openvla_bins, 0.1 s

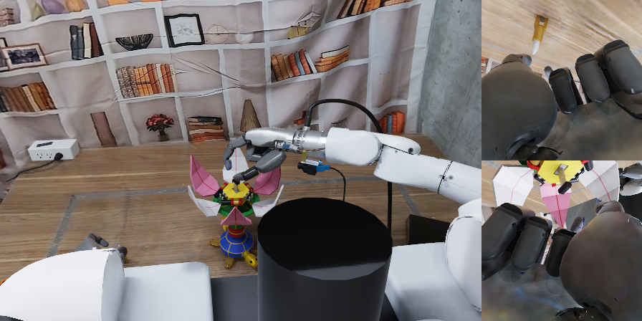R -19 27 872, -65 73 20, 50 61 -61, 22, tips -31 -156 226, -28 -184 226, -7 -148 128, 12 -151 122, 32 -151 116. L -307 209 942, 16 18 97, -96 -20 20, 27, tips -41 150 230, -41 185 230, -12 147 136, 10 150 133, 29 151 125. Camera 813, 0 -81 -59

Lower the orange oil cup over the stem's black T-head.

128 128 128 128 128 128 64 128 128 128 128 128 128 128 128 128 128 128 128 128 128 128 128 129 129 128 128 128 79 128 128 128 128 128 128 128 128 128 128 128 128 128 128 128
